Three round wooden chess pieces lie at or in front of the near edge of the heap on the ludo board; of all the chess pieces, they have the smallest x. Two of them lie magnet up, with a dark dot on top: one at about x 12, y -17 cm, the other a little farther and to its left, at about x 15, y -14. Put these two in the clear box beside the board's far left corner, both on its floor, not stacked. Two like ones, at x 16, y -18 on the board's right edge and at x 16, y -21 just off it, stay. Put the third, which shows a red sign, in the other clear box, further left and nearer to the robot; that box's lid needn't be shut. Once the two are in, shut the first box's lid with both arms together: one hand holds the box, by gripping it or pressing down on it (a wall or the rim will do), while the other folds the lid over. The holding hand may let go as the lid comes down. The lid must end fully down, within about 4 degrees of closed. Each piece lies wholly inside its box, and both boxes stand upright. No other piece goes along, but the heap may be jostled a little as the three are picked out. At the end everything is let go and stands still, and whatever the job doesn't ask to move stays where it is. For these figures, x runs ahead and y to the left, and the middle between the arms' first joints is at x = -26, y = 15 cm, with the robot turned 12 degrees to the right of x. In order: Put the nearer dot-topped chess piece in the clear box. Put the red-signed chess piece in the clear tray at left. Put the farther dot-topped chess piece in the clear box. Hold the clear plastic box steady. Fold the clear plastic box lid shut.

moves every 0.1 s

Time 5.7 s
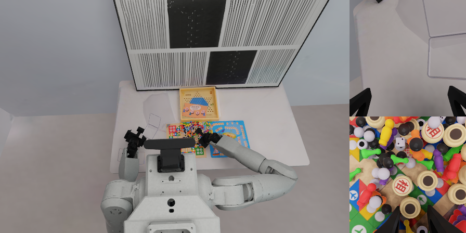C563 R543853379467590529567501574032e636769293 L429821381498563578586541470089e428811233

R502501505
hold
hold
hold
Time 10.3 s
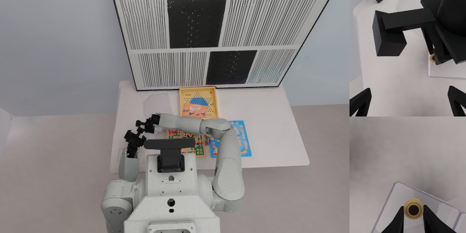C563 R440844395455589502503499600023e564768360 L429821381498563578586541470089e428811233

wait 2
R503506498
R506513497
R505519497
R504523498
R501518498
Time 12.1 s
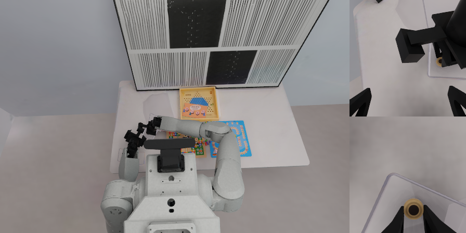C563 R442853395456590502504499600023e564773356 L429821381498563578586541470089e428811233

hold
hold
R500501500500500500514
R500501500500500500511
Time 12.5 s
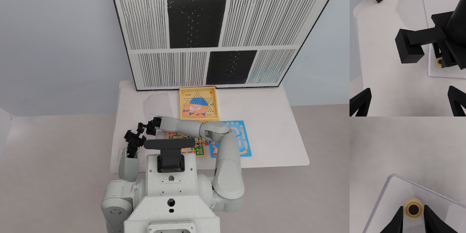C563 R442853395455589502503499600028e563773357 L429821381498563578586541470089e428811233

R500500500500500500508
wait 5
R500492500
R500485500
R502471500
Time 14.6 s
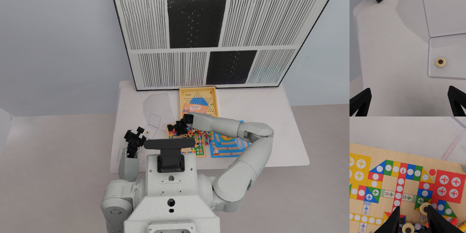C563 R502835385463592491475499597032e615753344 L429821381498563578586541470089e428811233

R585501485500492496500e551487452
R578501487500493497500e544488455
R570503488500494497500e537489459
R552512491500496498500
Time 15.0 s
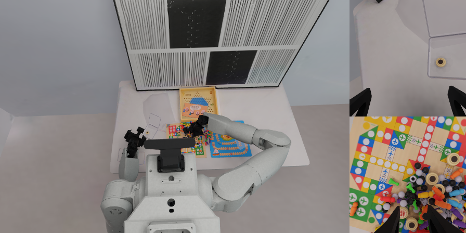C563 R528836382467594488465500594032e629749331 L429821381498563578586541470089e428811233

R535519493500498498500
R516524496
R508526498e498517491
R503521500e496519492
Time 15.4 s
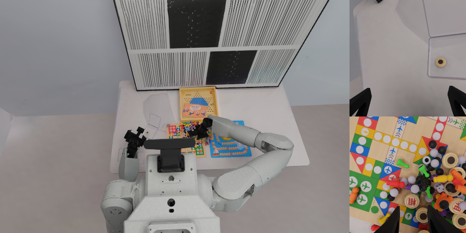C563 R535843381469594488463500593032e632751327 L429821381498563578586541470089e428811233

R500518498
R499512494
R499504498
hold
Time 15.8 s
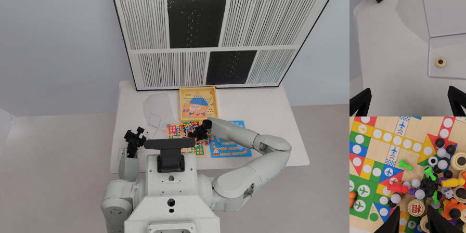C563 R534847379469594486463501593032e631754326 L429821381498563578586541470089e428811233

R501499502
R501499502
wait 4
R501501501500493500500
R502503502500486500500
R501505503500490500500
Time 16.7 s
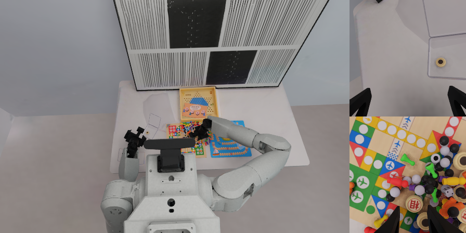C563 R536847381470594484453500589032e630754327 L429821381498563578586541470089e428811233

R498506502500497501500
R498508499e497509497
R499510498e497511496
R499510495
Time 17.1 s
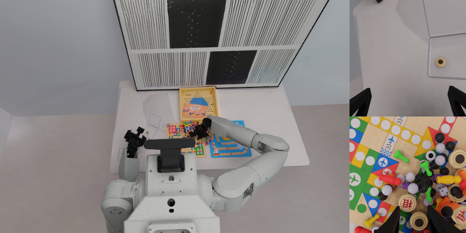C563 R535849383469594485453499588032e629756327 L429821381498563578586541470089e428811233

R498509494
R499507496
R499507497
R499506497
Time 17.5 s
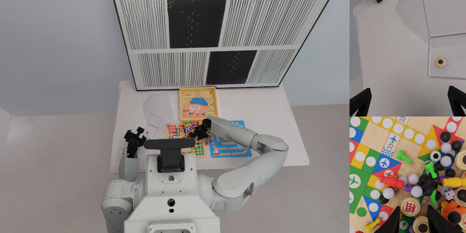C563 R535851382470594484452500588032e628757327 L429821381498563578586541470089e428811233

R499505497
R498503497
R498502497
R498502497
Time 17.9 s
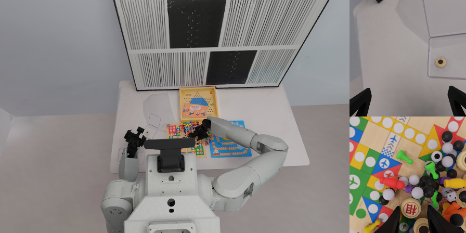C563 R535852382470594484452500588032e628757327 L429821381498563578586541470089e428811233

R499502498
R500501499
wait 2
R500502500
R500503500
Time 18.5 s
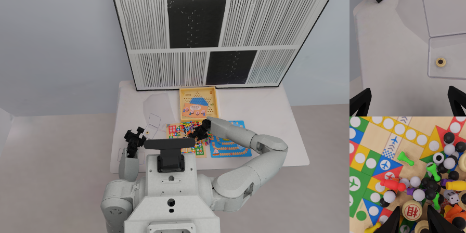C563 R535852381470594484452500588032e628757327 L429821381498563578586541470089e428811233

R500503500
hold
hold
hold
hold
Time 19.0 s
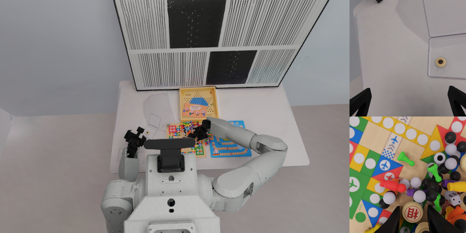C563 R535853381470594483452500588032e628758327 L429821381498563578586541470089e428811233

R500500500500500500482
R500500500500500500482
R500499500500500500490
R500500500500500500492 Le509501500
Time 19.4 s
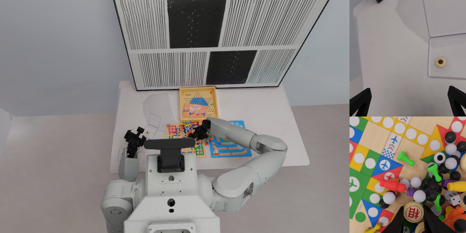C563 R535853381470594483452500588023e628757327 L429821381498563578586541469089e428811233

R500492500500500500492 Le514502500
R500484500500500500492
R500470500 L499499501
R501459502 L493497502
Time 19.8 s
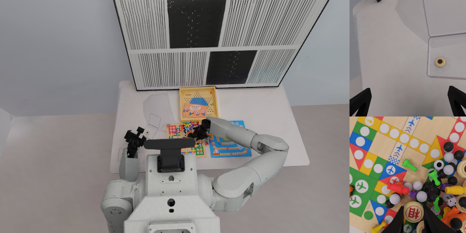C563 R534847380470594482451501587023e629756327 L429821381498563578587540470089e431811233

R483459499 L487494503e512503505
R464466493 L481491505e513504508
R442481483e480518515 L478489507
R429493476e469529519 L481489506
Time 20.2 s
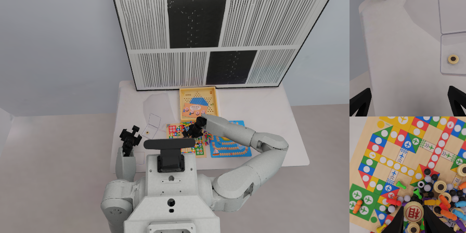C563 R521835377470594485453499589023e626756330 L422818382498563577587540470089e432812236

R426502474 L481490505e503503511
R427503472 L479491505e507504511
R428500477 L483492505
R428499479 L490494504
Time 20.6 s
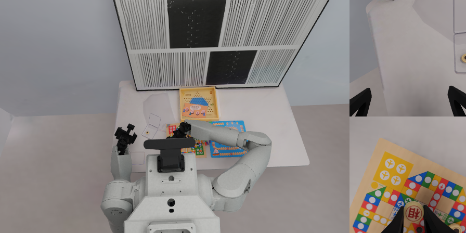C563 R494836367470594484453500588023e610767338 L414814384497563578586541470089e431813239

R428499478e449531518 L492496503
R428500476e445531515 L493497502e516503507
R428501474 L494498501e521504507
R427500476 L498499501
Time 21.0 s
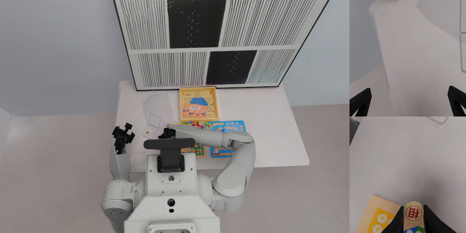C563 R472837359470594483452500588023e594776343 L411813384496563578586542471089e433814242

R425498477e435523512 L503502500
R422498477e430523509 L501502499
R424499475e430521505 L500502499e517502503
R425499475e430518503 Le520502504
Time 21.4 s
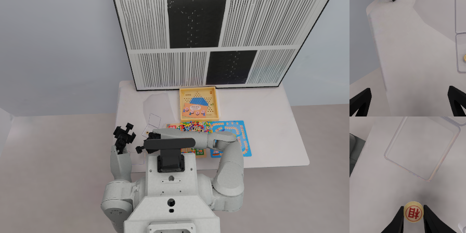C563 R446837351470594484452500588023e570784346 L412813385497563578586541469089e436814242

R433501477e437515500
R441503479e443513496
R459511485e460512492 L498500499
R476518490
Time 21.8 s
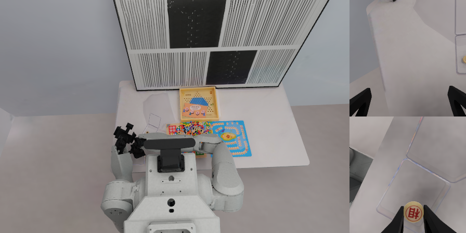C563 R426839343469594483451499587023e552789344 L413813385498563578586540470089e440815243

R493520496 Le511501503
R501517501 Le511501503
R501507500
R501503501
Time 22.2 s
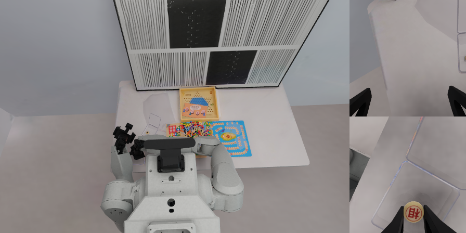C563 R426844343470594483452501588023e550791341 L412813384497563578586541470089e441815244

hold
hold
R502506503
R504513505
R503519504
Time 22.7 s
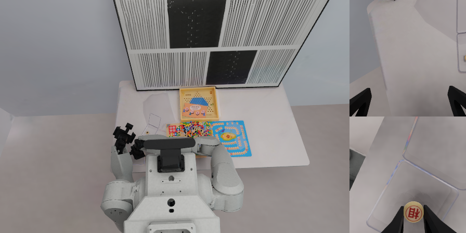C563 R426847344469594484452500588023e550791341 L412813384497563578586541470089e441815244

R503521500
R502518498
R502514498
R501508500
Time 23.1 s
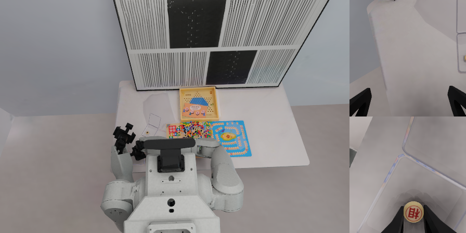C563 R427853344470594483452500588023e550793338 L412813384497563578586541470089e442815244

R500505501
R500503500e498505494
Re498505494
R499501497
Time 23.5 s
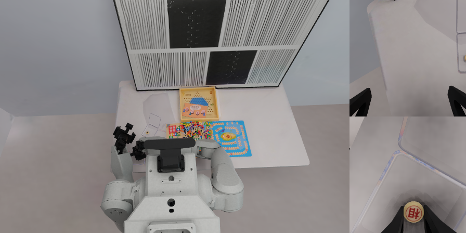C563 R427854345470594485452499588023e550795337 L412813384497563578586541470089e442815244

R499500498
hold
hold
R500499499500500500514
R500500499500500500510
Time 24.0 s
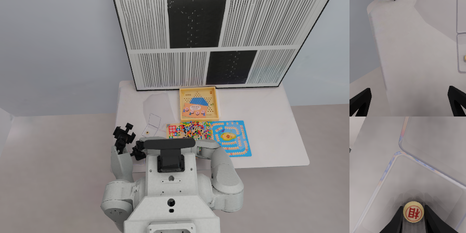C563 R427854345470594484452499588029e550795337 L412813384497563578586541470089e442815244

R500500500500500500507
hold
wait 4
R500491500
R500483500
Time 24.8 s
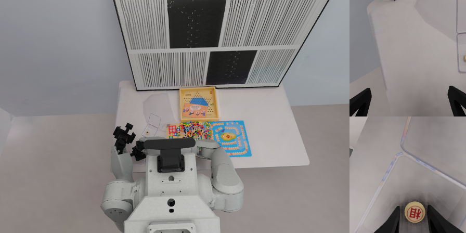C563 R427853344470594484452500588032e550794338 L412813384497563578586541470089e442815244

R501468501
R503457504
R526458508501503500500
R550467511502507499500
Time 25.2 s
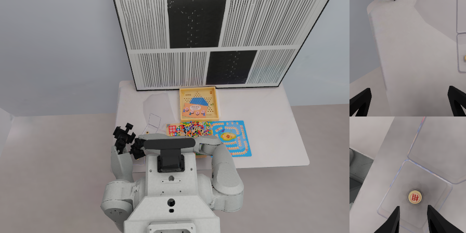C563 R429836344469594484452499588032e554791340 L412813384497563578586541470089e442815244

R574487512501510498500e560527454
R586503507500513498500e567532438
R597509497497513498500e577523437
R603508500498513498500e583511440
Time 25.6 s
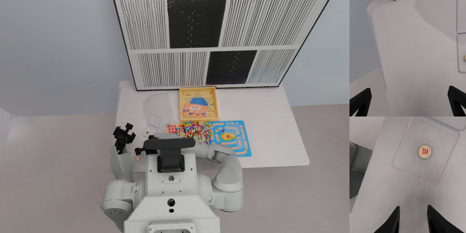C563 R451834347468594487462500593032e573798328 L412813384497563578586541470089e442815244

R607507506500514497500e584501442
R609504508500514497500e585494442
R612504506500514497500e584488438
R614506503500514497500e583482434
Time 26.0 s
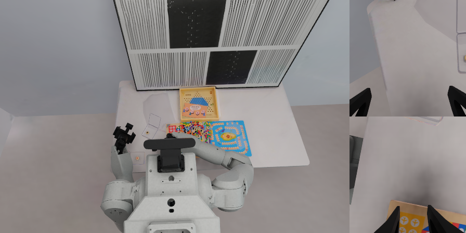C563 R478834352467594492476500597032e594797314 L412813384497563578586541470089e442815244

R617506503500514497500e581476431
R618505503500514497500e578470430
R618504502500514497500e574465431
R617504501499514497500e569460433
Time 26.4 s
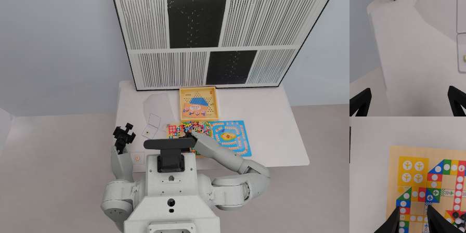C563 R507834356467594497489499599032e614791298 L412813384497563578586541470089e442815244

R608505500499513497500e561458439
R601505499499512497500e553458445
R584512498500510497500e540465454
R568520497499508497500e529473461
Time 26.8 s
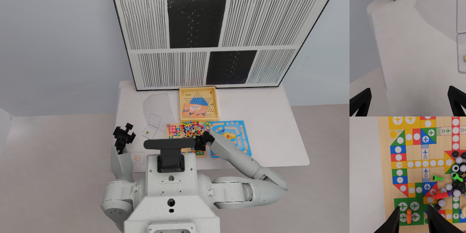C563 R533835359468595501501499600032e628782284 L412813384497563578586541470089e442815244

R545529495499505498500e514487472
R524535494498502498500
R506527494
R499516498
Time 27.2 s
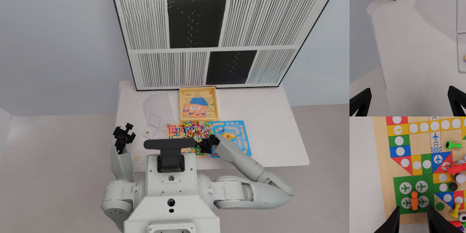C563 R542846358470595500504501600032e631780278 L412813384497563578586541470089e442815244

R499506501
R501503502
R502501502
hold
